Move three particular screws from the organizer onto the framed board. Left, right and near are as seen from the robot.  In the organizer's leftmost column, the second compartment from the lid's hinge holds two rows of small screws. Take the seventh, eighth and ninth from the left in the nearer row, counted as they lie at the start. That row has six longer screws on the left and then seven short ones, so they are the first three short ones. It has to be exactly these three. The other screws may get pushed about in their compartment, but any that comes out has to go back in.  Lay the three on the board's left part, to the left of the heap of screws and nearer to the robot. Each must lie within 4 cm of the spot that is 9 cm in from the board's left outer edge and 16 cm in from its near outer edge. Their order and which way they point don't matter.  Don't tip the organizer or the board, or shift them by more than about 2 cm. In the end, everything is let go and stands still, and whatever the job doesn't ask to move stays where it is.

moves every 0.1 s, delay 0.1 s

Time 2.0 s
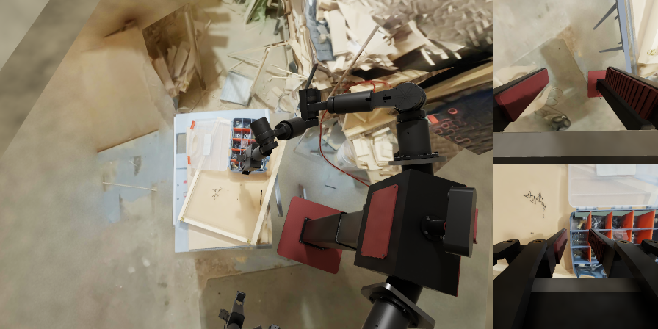C573 R497777330474596511510491599038e569732368 L491777185499600505534495594087e519751145

R499501502
R499501502
R499502502
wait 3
R502506502500499500462
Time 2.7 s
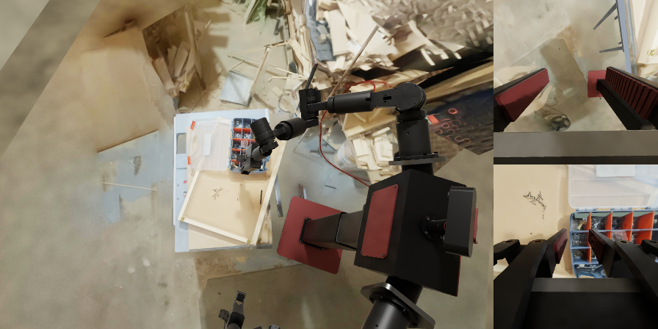C573 R497777330474596511510491599038e569732368 L491777185499600505534495594087e519751145

R504511503500499500462
R506519505500500500473
R506524506500500500493
R505527505
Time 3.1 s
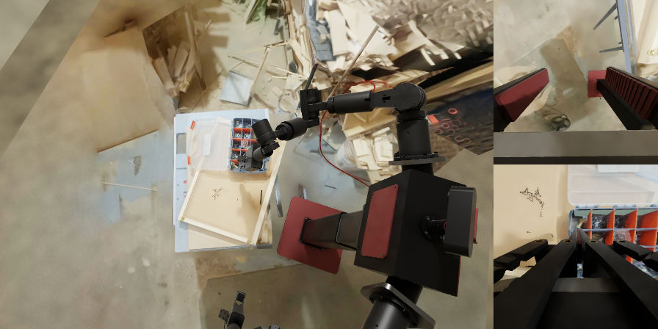C573 R498782331473596511509491599000e571735369 L491777185499600505534495594087e519751145

R504527504
R503523502
R501518502
R500512501
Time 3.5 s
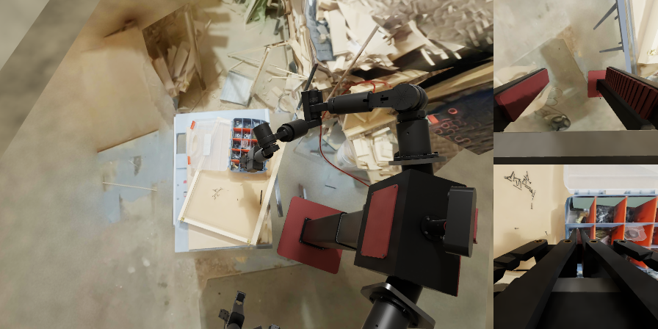C573 R499791332473596511509491599000e575741372 L491777185499600505534495594087e519751145

R501509501
R501506502
R501505502
R501504502
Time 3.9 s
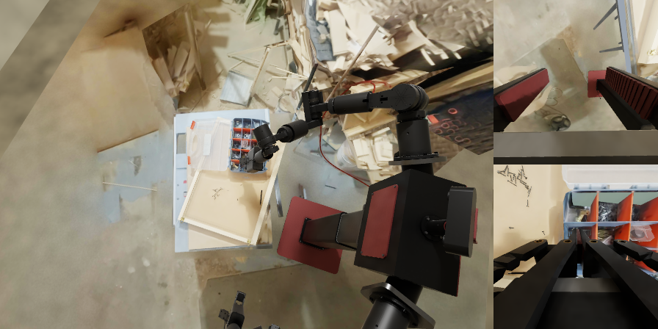C573 R499794333473596511509491599000e576742372 L491777185499600505534495594087e519751145

R501504503
R500504504
R500504503
R501502502
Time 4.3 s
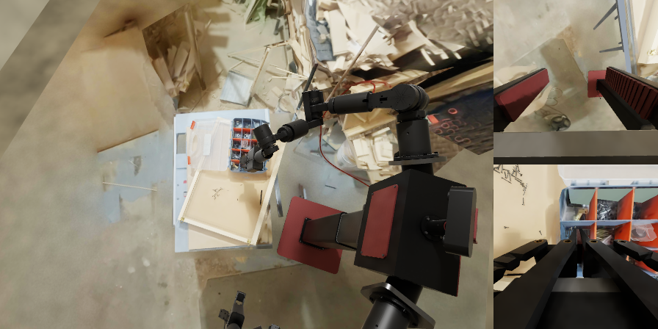C573 R500796334473596511509491599000e577743373 L491777185499600505534495594087e519751145

hold
hold
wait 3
R501502501
R501502501
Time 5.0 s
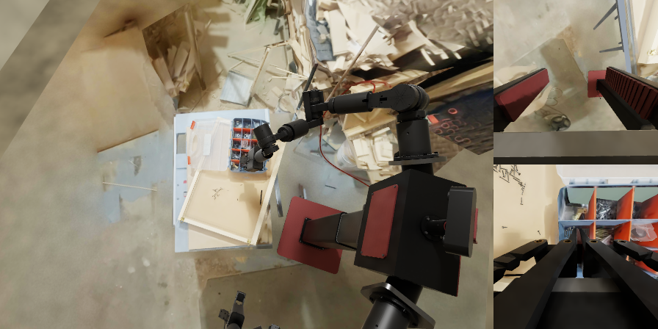C573 R500797334473596511509491599000e577743373 L491777185499600505534495594087e519751145

R501502501
R501502501
R502502501
R501502500
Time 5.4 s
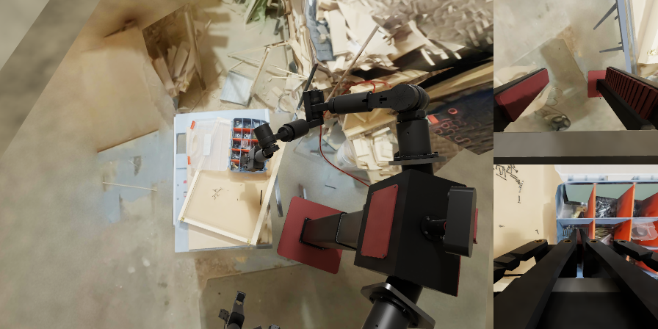C573 R500797335473596511509491599000e578744374 L491777185499600505534495594087e519751145

hold
R500502501
R500502501
R500502500
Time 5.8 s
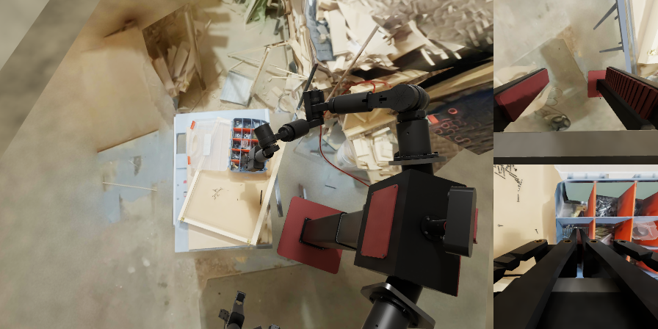C573 R500798335473596511509491599000e578744374 L491777185499600505534495594087e519751145

R500501500
R501502500
R501502500
R500502501
hold
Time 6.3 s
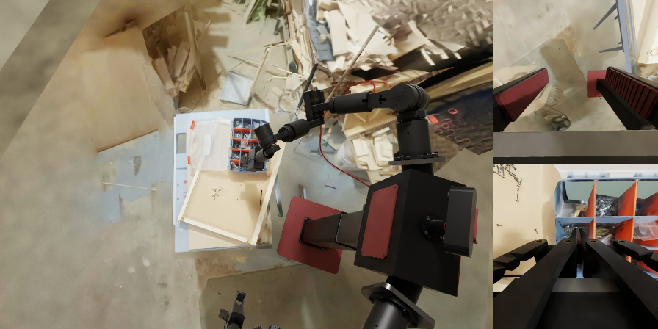C573 R500798335472595511509491599000e579745374 L491777185499600505534495594087e519751145

R500500500
hold
R500500500
hold
R500499501
R500499502
hold
R500500502
R500500502
hold
R500500502
R500500503
R499499503
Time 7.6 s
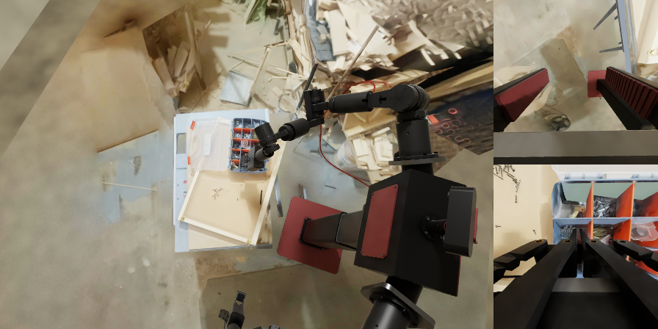C573 R500798336472595511509491599000e579745375 L491777185499600505534495594087e519751145

R499499503
hold
hold
hold
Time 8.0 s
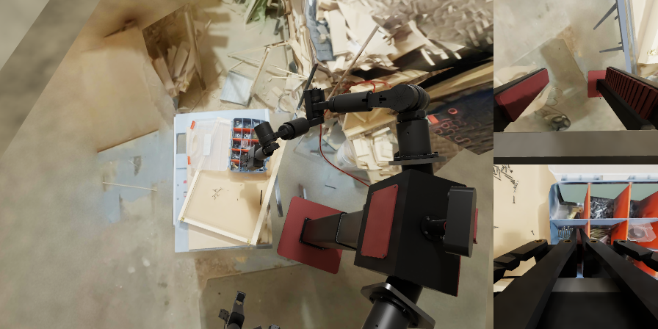C573 R500798337472595511509491599000e579744376 L491777185499600505534495594087e519751145

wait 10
R500499500
R499497500499500498500
R499495500498499497500
R499493499498499497500
R499496499498500498500
R498501500498500498500
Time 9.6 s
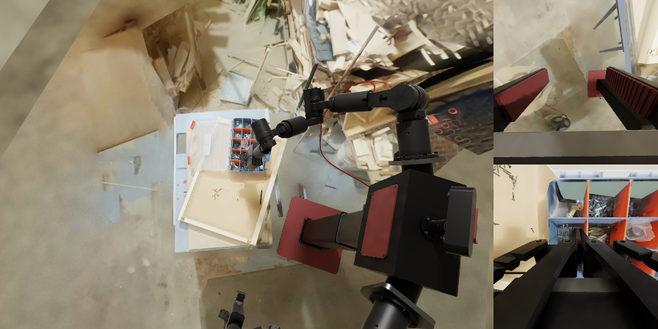C573 R500798337476597509508493599000e577743376 L491777185499600505534495594087e519751145

R499503500499500498514
R500502500499500499513
R500500500499500500513
hold
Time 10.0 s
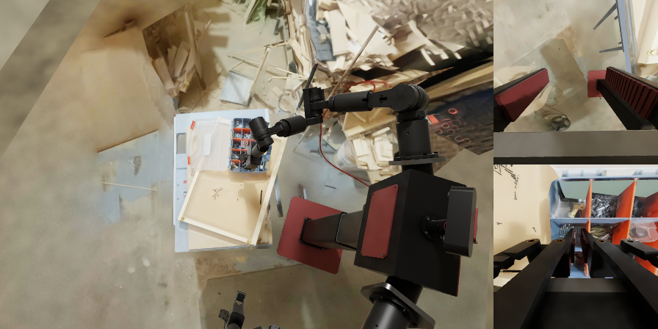C573 R500798337479598506507495600011e577742376 L491777185499600505534495594087e519751145

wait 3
R500499499
R500497498
R499496496
R500496494
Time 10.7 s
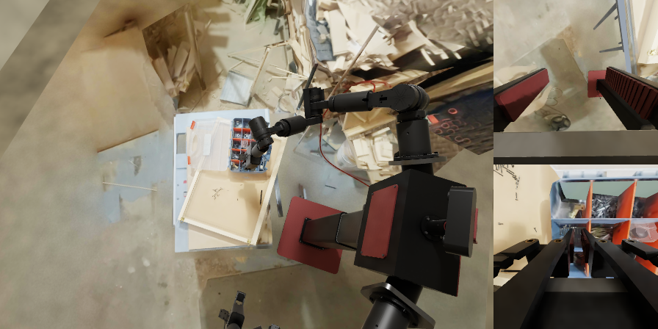C573 R500798336479597506507495600011e577742375 L491777185499600505534495594087e519751145

R500497494501500500500
R499499495
R499500496
hold
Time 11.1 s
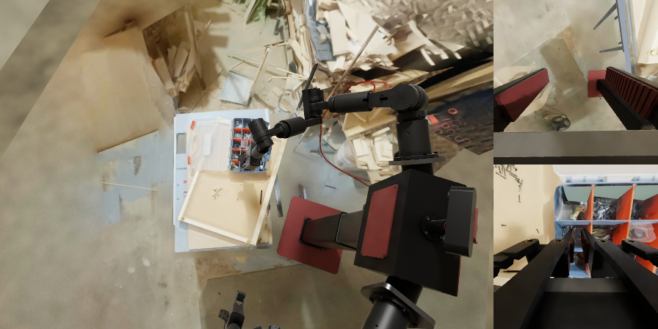C573 R500797335479597508508494599011e576741374 L491777185499600505534495594087e519751145

hold
hold
R500497500502500501488
R499494500505501503488
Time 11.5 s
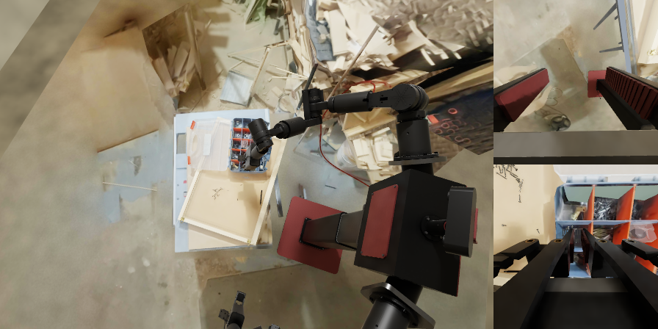C573 R500797335478597508508493599009e576741373 L491777185499600505534495594087e519751145

R500494497506501503495
R501495494507501503500
R501498494505501502500
R501500495504500502500
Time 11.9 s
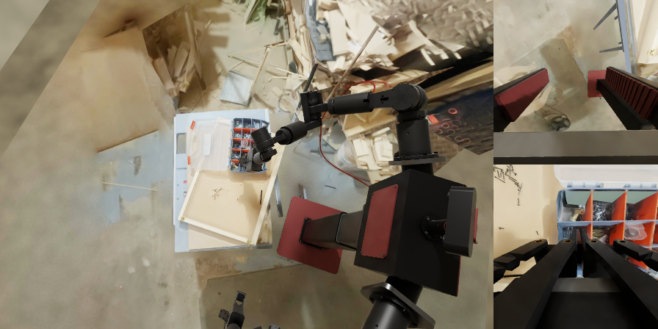C573 R500795334475595517511485598000e575740370 L491777185499600505534495594087e519751145

R501502499
R501503501
R501504503
R501504503
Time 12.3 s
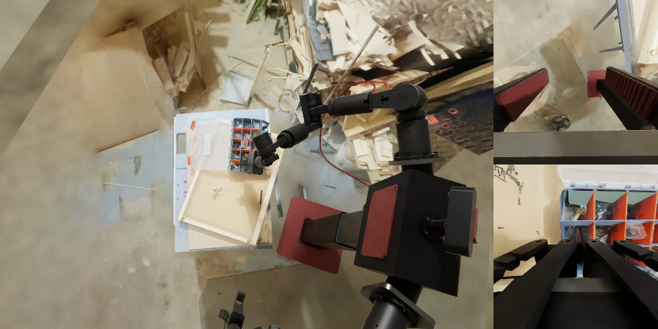C573 R500795334473594520511483598000e575740369 L491777185499600505534495594087e519751145

R500504502
R500503502
R501502502
hold
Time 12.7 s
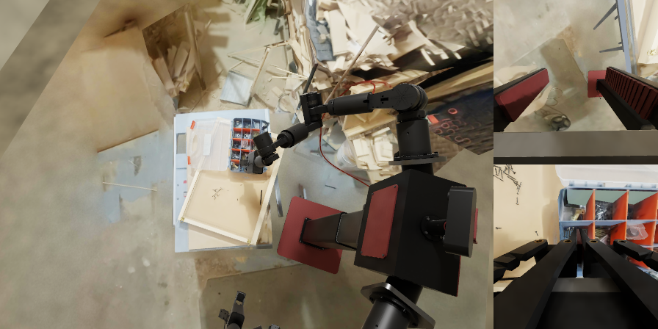C573 R500796334473594520511483598000e575741370 L491777185499600505534495594087e519751145

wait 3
R500501500
R500501501
R501502501
R501502501
R501502501
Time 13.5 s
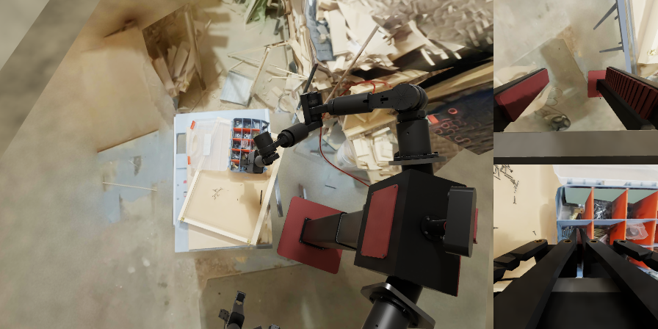C573 R500796335473594520511483598000e575741370 L491777185499600505534495594087e519751145

R501503502
R501503502
R501502501
R500502501
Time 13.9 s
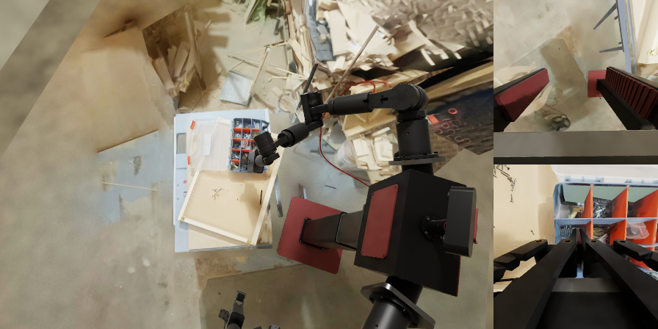C573 R500797336473594520511483598000e576742371 L491777185499600505534495594087e519751145

hold
R500502501
R500502501
R501502500
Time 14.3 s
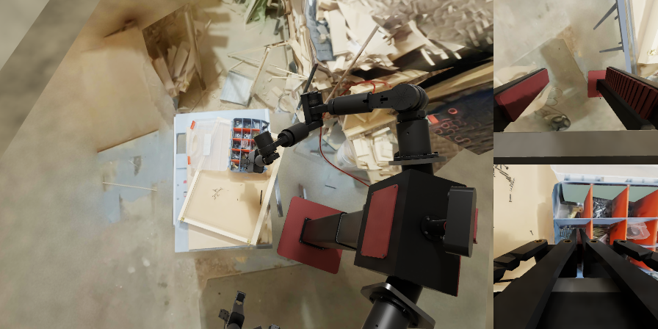C573 R500798336473594520511483598000e576742371 L491777185499600505534495594087e519751145

R500502500
R500502500
R500502500
R500502501
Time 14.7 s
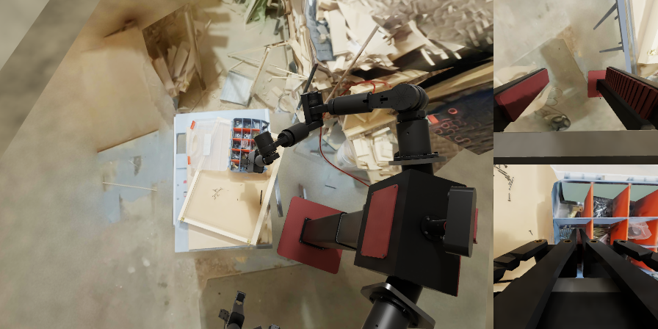C573 R500798336473594520511483598000e576742371 L491777185499600505534495594087e519751145

R500500500
R500500500
hold
hold
hold
hold
R500500501
R500500502
R500500502
R500500502
R500500502
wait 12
R499498500
R499496500
R498494500
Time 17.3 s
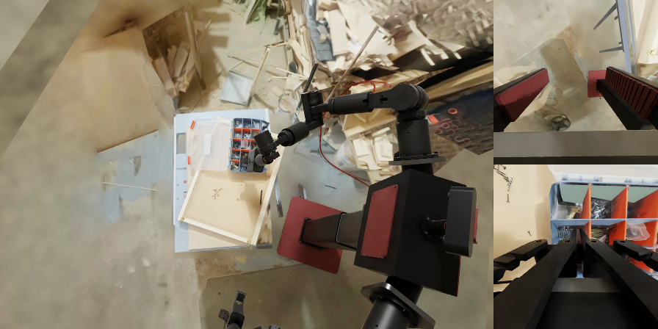C573 R500798337473594520511483598000e577742372 L491777185499600505534495594087e519751145

R498493499
R498493499496499499500
R498493498491498498500
R498496500491499499514
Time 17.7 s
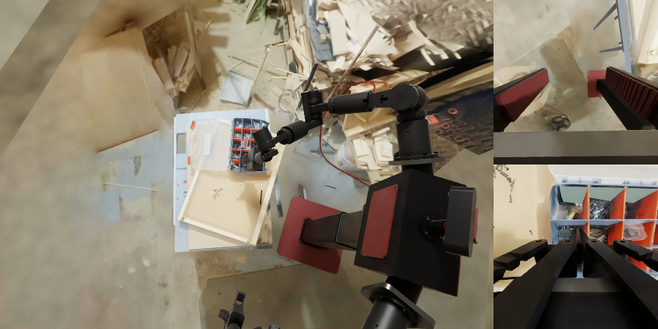C573 R500796337474595516509486599000e576742373 L491777185499600505534495594087e519751145

R499500500493499499513
R500504501496499499513
R500505501
R500505501
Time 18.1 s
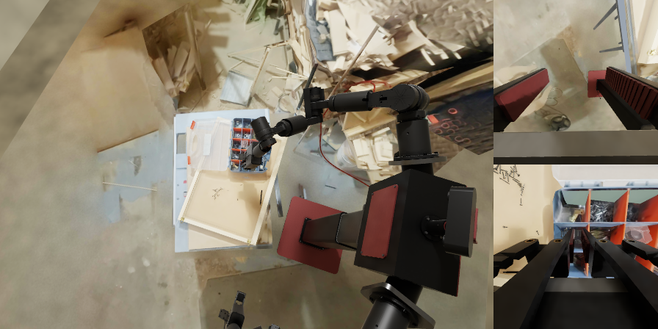C573 R499796336475597507508495600012e577743376 L491777185499600505534495594087e519751145

R500504501
R500502501
hold
hold
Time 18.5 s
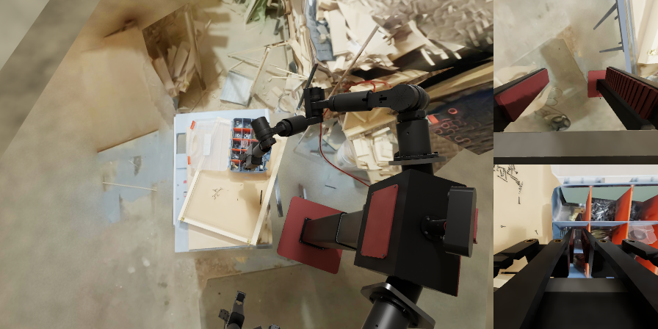C573 R499797336475597507507495600012e578743377 L491777185499600505534495594087e519751145

hold
R499501500
R499501501
R499502501
R500502500
R500502500
R500503500
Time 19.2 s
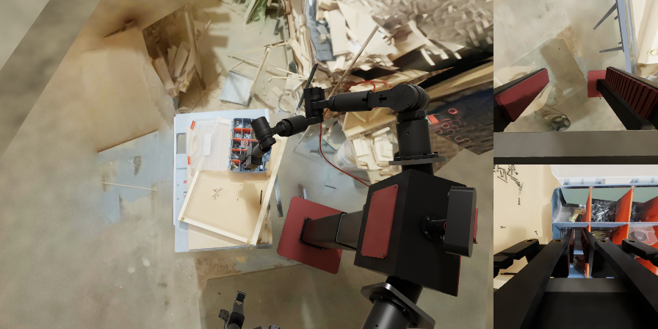C573 R499797336475597506507495600012e578743377 L491777185499600505534495594087e519751145

R500503500
R501503501
R500502500
R500503500
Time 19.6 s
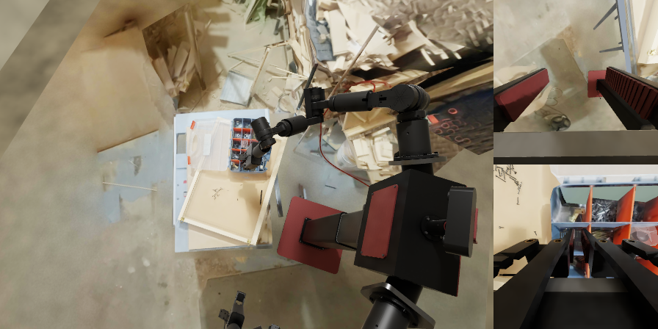C573 R499798337475596506507495600012e578744377 L491777185499600505534495594087e519751145

hold
R500501501
hold
hold
R500500500
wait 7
R501500500
R502500500
hold
R502500500
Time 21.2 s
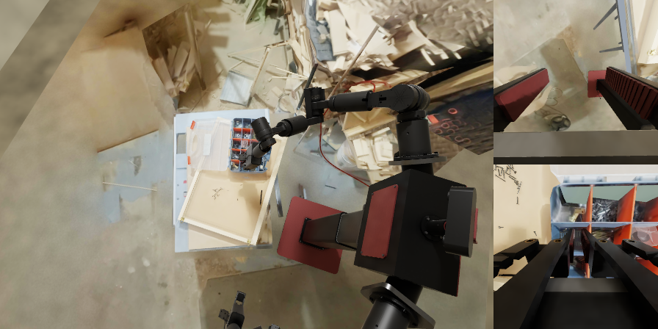C573 R499799337474596506507496600012e578744377 L491777185499600505534495594087e519751145

R503500500
R503500500
R503500500
R503500500
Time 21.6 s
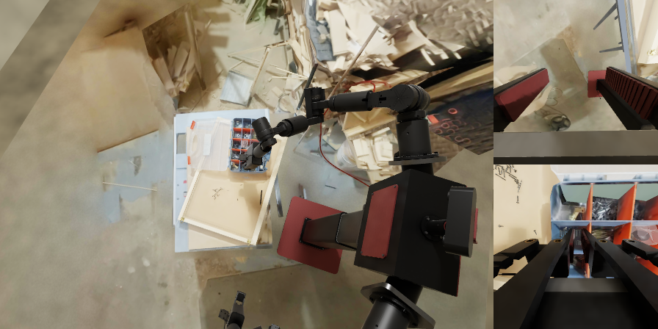C573 R499799336474596506507496600012e579744377 L491777185499600505534495594087e519751145

R503501500
R503501500
R503500500
R503500500
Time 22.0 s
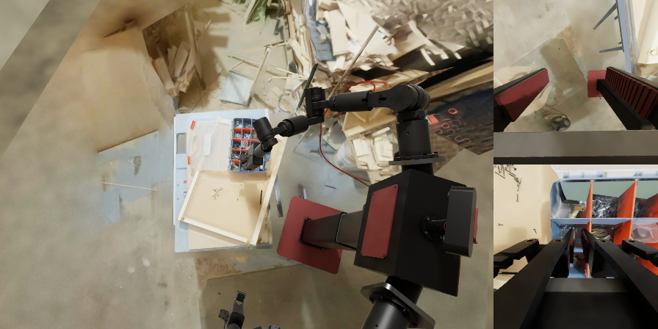C573 R500799336474596506507496600012e579745377 L491777185499600505534495594087e519751145

R502500500
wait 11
R499500500
R498500500
R498499500
